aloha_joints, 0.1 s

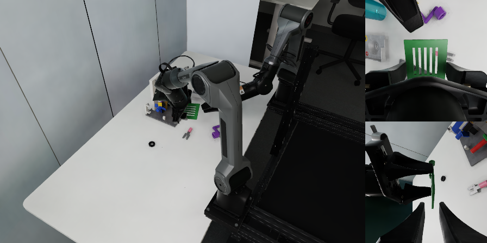R joints 75 102 -29 44 -51 52, 224 25 170, 72 58 -39, -7 -50 -87, 20. L joints -22 106 -65 -38 50 -14, 292 60 156, -5 -49 -87, -25 85 -46, 65. Camera -106 758 851, 37 -63 -69, -86 -51 0
[-0.381, 1.843, -1.128, -0.662, 0.881, -0.239, 0.65, 1.301, 1.776, -0.506, 0.766, -0.882, 0.910, 0.20]

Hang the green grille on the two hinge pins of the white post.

[-0.381, 1.843, -1.128, -0.662, 0.881, -0.238, 0.24, 1.273, 1.817, -0.536, 0.729, -0.882, 0.929, 0.19]
